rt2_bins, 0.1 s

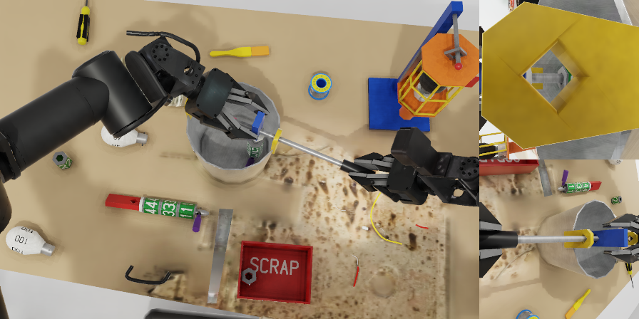R 414 -191 182, 19 69 -70, 95 -30 -3, 20. L 476 7 204, -26 -84 -48, 95 -30 0, 43. Camera 159 1 1087, 27 3 -96, 10 -99 0

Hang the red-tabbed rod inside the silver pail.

0 128 128 128 128 128 128 255 129 129 129 128 128 128 151
